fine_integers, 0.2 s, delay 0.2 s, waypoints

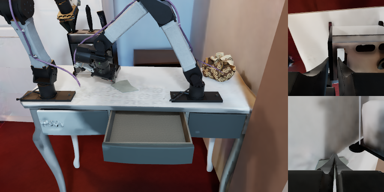R 132 58 15, 60 9 -79, 78 -25 57, 0. L 253 249 211, 40 -13 -91, -12 -99 9, 16. Camera -810 -101 489, 86 1 -51, 1 -100 0
13171,5766,1455,21112,16860,7925,0,25305,24879,21127,29604,-1455,6379,1619

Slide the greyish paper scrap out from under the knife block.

9695,3232,955,21789,17100,7567,0,25305,24886,20728,29829,-1531,6142,0
